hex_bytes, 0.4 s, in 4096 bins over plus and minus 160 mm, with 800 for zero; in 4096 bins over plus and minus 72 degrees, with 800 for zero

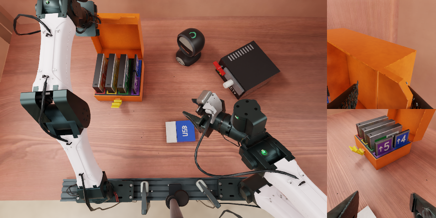R 74 579 192, -75 39 54, 59 1 81, 50. L -255 564 507, 0 82 58, 2 -58 82, 47. Camera 787, -2 95 31, 100 2 0

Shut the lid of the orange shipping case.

8008008008008008007258327706C37C7802800802
